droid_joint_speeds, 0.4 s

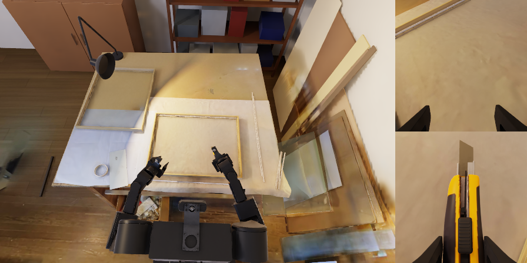R joints -19 14 22 -97 -8 10 72, 485 -141 98, 61 10 -79, 48 -84 26, 35. L joints 4 -23 -6 101 17 -26 -32, 456 187 123, 79 -45 -41, -56 -81 -19, 55. Camera -96 -19 1330, 53 1 -85, 3 -100 1

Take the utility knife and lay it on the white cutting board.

[-0.19, 0.07, 0.24, 0.08, -0.15, 0.47, -0.21, 1.00, 0.36, -0.24, -0.26, -0.26, 0.05, -0.58, 0.24, 0.44]
